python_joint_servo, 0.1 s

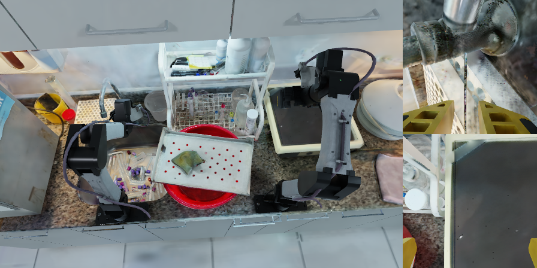R joints -12 77 98 -84 -7 -10, 274 -347 307, 47 3 -88, 1 -100 -3, 94. L joints -4 103 46 13 -27 70, 431 355 53, 68 41 -61, -55 -27 -79, 19. Camera -197 -5 967, 48 -1 -88, -6 -100 -2
right.servo_j([-0.207, 1.346, 1.717, -1.473, -0.116, -0.183])
right.gripper.move(0.094)
left.servo_j([-0.070, 1.791, 0.810, 0.227, -0.467, 1.214])
left.gripper.move(0.019)

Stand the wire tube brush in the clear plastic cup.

left.gripper.move(0.002)
